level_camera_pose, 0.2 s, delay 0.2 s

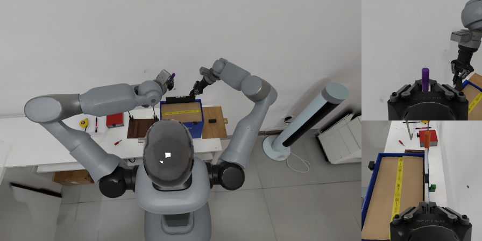R 55 1021 767, -57 82 -4, -7 0 100, 7. L -51 774 701, 25 57 78, 78 36 -51, 17. Camera 1323, 0 87 50, 100 0 0
R514755442443582496493500600007 L487694425525557578578536449017

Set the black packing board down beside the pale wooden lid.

R514747442443582496493500600000 L482706420524563574570542442000
